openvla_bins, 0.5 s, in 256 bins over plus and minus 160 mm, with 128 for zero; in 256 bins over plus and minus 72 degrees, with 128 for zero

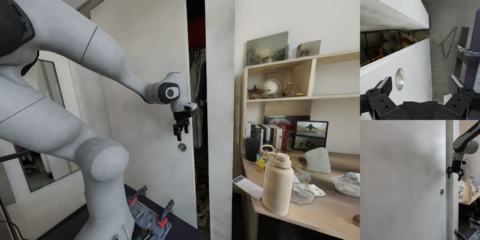R 19 90 606, 13 93 34, -45 36 -82, 85. Camera 494, -7 -98 -17

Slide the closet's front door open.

161 125 164 144 126 120 255
